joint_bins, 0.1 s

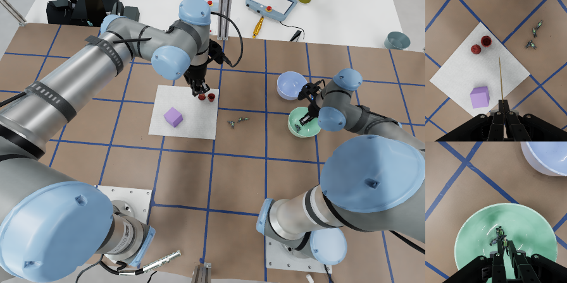R joints 70 -81 122 -132 -90 -60, 481 -406 64, 0 0 -100, 65 -76 0, 13. L joints -109 -101 -91 -82 92 25, 478 82 240, -6 6 -100, -70 -72 0, 2. Camera 60 -9 883, 33 2 -94, 8 -100 1

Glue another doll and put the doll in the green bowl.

128 130 129 125 128 131 9 128 128 128 128 128 128 0
